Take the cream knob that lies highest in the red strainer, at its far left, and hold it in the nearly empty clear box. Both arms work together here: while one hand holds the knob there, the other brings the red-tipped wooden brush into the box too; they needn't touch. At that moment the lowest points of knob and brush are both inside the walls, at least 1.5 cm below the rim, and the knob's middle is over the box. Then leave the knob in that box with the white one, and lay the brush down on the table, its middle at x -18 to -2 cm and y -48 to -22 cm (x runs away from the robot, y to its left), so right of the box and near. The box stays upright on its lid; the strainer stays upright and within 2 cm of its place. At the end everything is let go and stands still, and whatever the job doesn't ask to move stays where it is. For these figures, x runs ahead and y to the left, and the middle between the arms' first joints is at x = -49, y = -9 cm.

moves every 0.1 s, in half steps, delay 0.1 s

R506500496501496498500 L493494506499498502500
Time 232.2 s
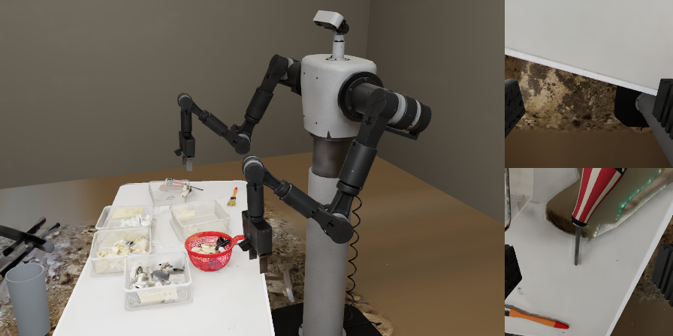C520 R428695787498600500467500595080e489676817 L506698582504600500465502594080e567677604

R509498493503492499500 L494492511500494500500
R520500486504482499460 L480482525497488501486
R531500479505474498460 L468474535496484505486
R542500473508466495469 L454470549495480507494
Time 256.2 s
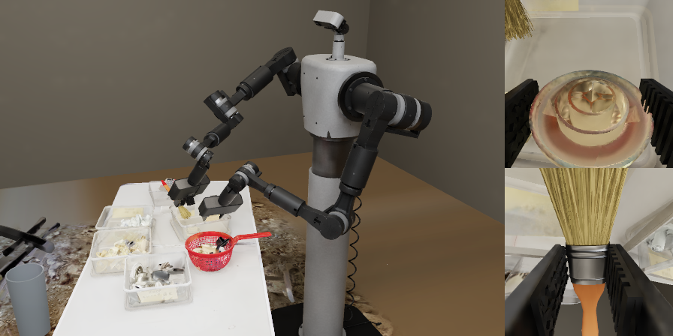C520 R429702704456579543425494434023e479628755 L462708687464571560589506545058e566680614

hold
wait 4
R500494500
R500488500498500499490
R497478508493502495490
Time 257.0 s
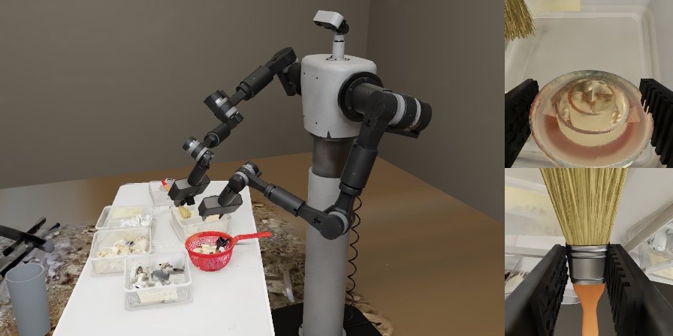C520 R429702704456579543425495434023e478629756 L462708686464571560589507546058e566680614

R494472517489504490490
R496474539486508486490
R503474556482510485490 L499500502
R521486578479508482490 L498500506498504499490
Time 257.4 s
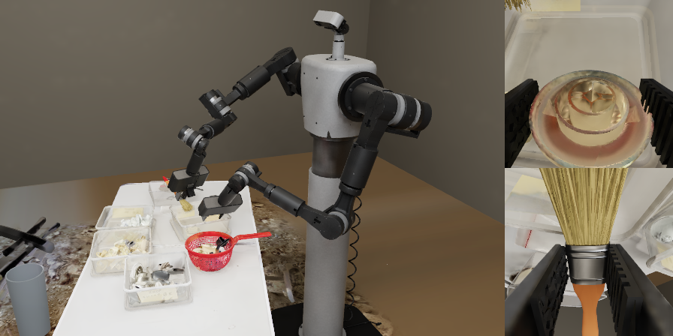C520 R431695710467587535422495438023e470632770 L462708686464571560589507546058e565679614

R537498592478510479490 L495500507497508497490e474484488
R549504603480510480490 L490498509495510496490e464476489
R561506606479510482490 L488498510492512497490
R570508600481508482490e509570627 L486502514492514497490
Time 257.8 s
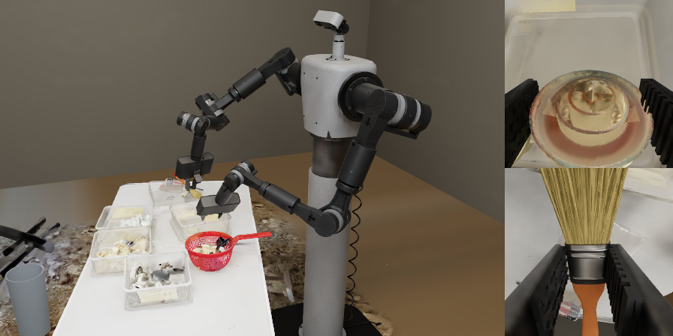C520 R442694728482596521417497444023e464642795 L460709688470574560592505540058e559676613

R571508596485506484490e520566614 L485504518491516495490
R571516575489506490490 L485506518491516495490
R565522560494504493490 L482506519491516495490
R551534536 L485510518491516495490e445456505
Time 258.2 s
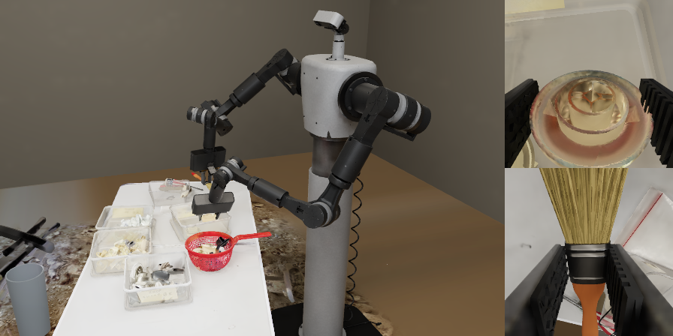C520 R455696742490599514415499447023e467652813 L458711691479579558595504530058e551670614

R535544521 L483510517491516495490e449454505
R520554509 L486514510491514497490
R508560503 L486510514494512498490
R503560503 L491512512497508497490
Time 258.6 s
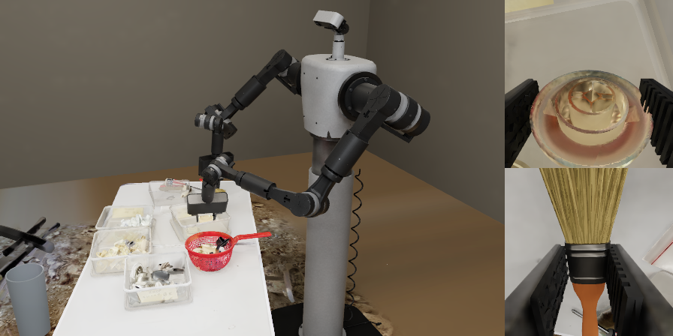C520 R461706745491599512415499447023e472659819 L455715694489583555598501518058e541663617

R503560503 L495512507
R503554503 L499512504
R503550503 L499512502e495494496
R503536503 L499508502e494492493
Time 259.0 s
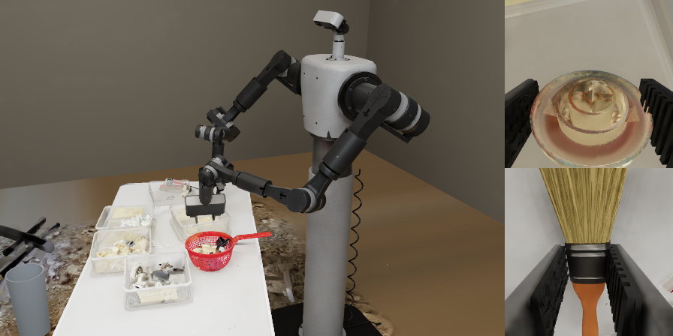C520 R461716745491599512415499447023e474662820 L455717695491583555599500516058e539661619

R504524501 L499504497
R502512501500500500515 L499502497498502499514
R502506501500500500515e494494504 L500502500498502499511
R502502501500500500509e492494504
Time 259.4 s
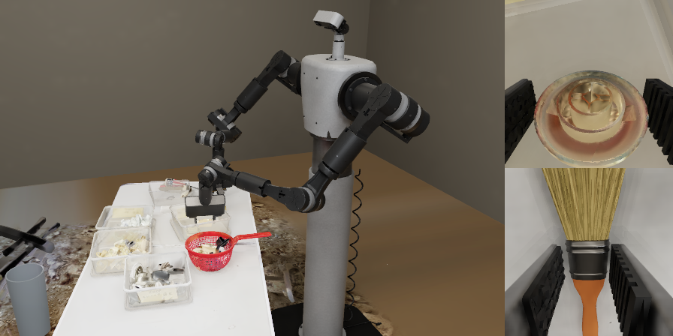C520 R462721746492599513415500447032e476663821 L455717695491583554599500516067e538660618

hold
hold
hold
R500490500 L500490500
R500482500 L500480500
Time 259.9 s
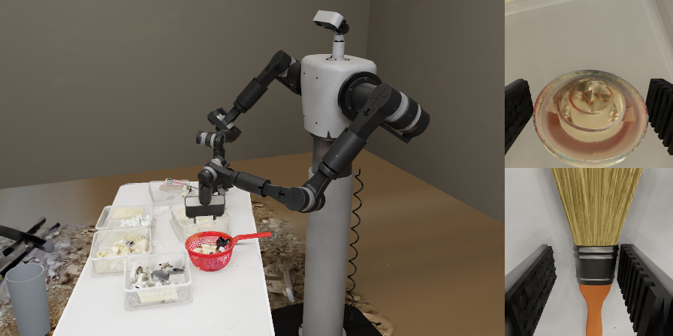C520 R462721746492599513415500447037e475662821 L455718695492584554599500516069e538659618

R498466499 L500462500
R498452499 L500448500
R496440499 L501438492
R496436499 L502434484
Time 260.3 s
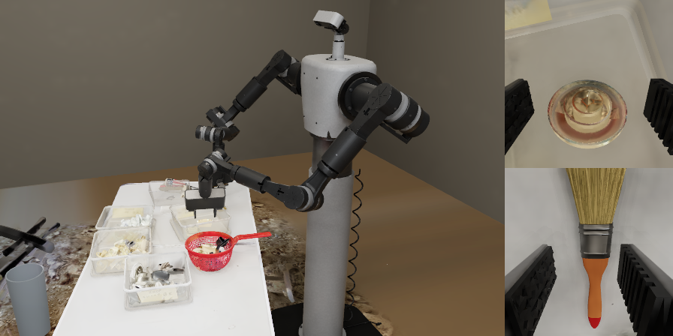C520 R462712747492599514415501447037e473660820 L456707695492584554599500515069e537657616

R496440499 L505438474
R499444497 L507442469
R499458497 L507458470
R497472497 L504470476
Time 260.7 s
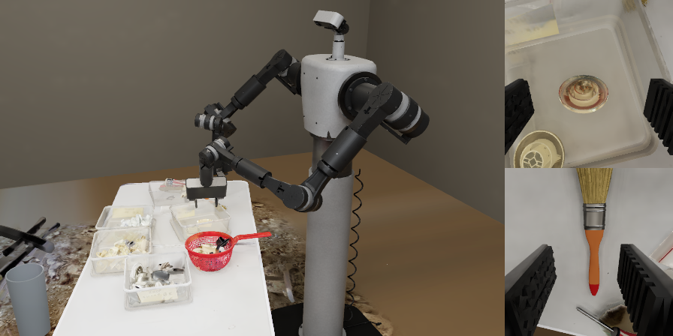C520 R462701747492599514415501447037e470656819 L457696690492584554599500515069e536655611

R499486497 L502486488
R498496499e493490502 L499496496
R500500500e492492504
hold
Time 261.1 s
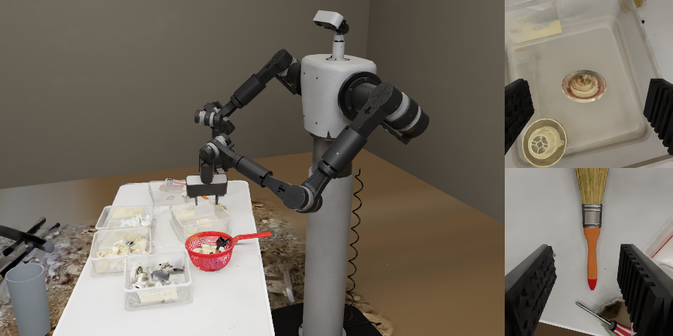C520 R462699746492599513415500447037e468655818 L458694689492584554599500515069e536655609

hold
hold
hold
hold
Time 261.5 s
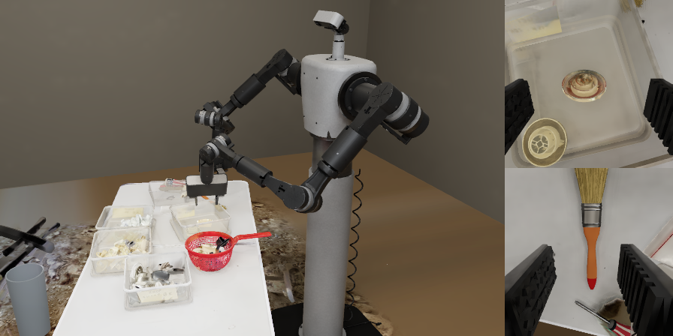C520 R462699746492599513415500447037e468655818 L458694689492584554599500515069e536655609

hold
hold
hold
hold
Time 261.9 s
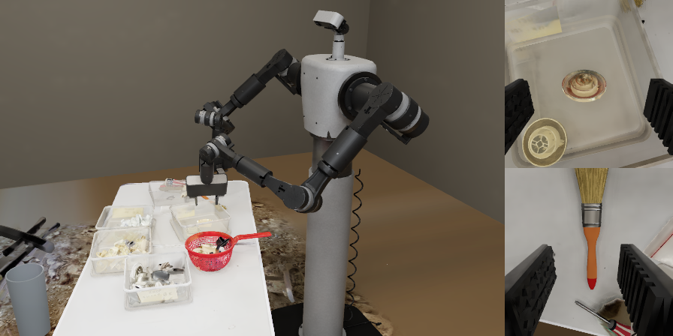C520 R462699746492599513415500447037e468654818 L458694689492584554599500515069e536655609

hold
hold
hold
hold
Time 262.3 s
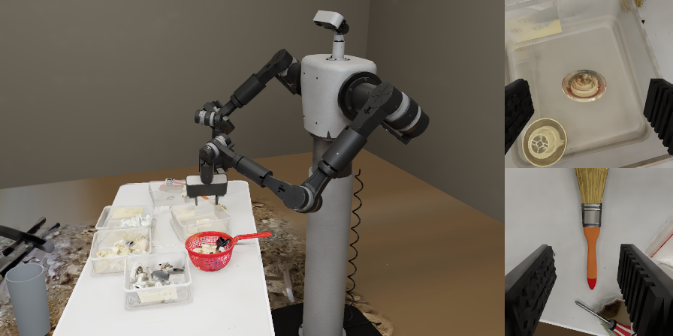C520 R462699746492599513415500447037e468654818 L458694689492584554599500515069e536655609

done
